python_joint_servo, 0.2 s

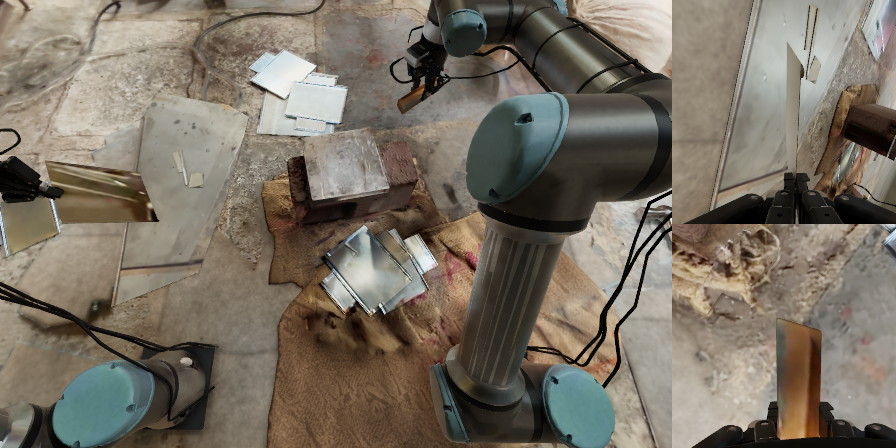R joints 90 -47 64 -107 -90 52, 762 -229 112, 0 0 -100, 78 63 0, 34. L joints 127 -62 86 -72 -125 214, 399 644 170, -10 -79 -60, 33 -60 73, 4. Camera 80 2 776, 38 1 -93, 1 -100 -1
right.servo_j([1.577, -0.826, 1.117, -1.861, -1.570, 0.904])
right.gripper.move(0.034)
left.servo_j([2.211, -1.085, 1.508, -1.254, -2.182, 3.740])
left.gripper.move(0.004)

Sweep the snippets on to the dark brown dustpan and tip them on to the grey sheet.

right.gripper.move(0.000)
left.servo_j([2.084, -0.912, 1.212, -1.107, -2.085, 3.793])
left.gripper.move(0.000)
